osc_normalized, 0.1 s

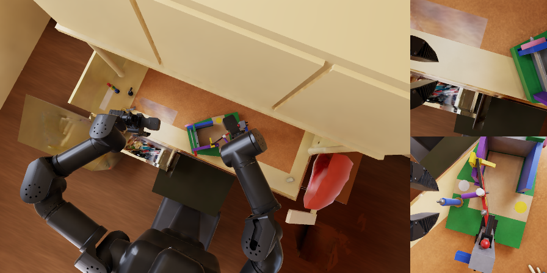R 520 -68 189, 0 0 -100, 75 -66 0, 33. L 445 358 145, 1 -15 -99, -97 -25 2, 28. Camera 413 46 1126, 11 4 -99, 38 -93 0

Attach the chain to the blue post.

[0.000, 0.000, 0.000, 0.000, 0.000, 0.000, 0.28, 0.000, 0.038, -0.006, 0.005, -0.007, -0.036, 0.41]
